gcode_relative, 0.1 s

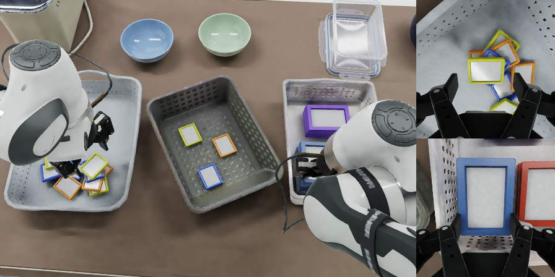R 378 -200 60, 22 6 -97, 6 -100 -5, 66. L 377 284 60, -1 3 -100, -84 55 2, 75. Camera 11 -2 858, 48 4 -88, 8 -100 -1

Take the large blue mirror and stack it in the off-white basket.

T1 G91 G1 X0.0 Y0.6 Z-2.8 A0.2 B0.2 C0.0 S50.6
T2 G91 G1 X-0.1 Y-0.1 Z-3.0 A0.4 B0.0 C0.0 S76.2
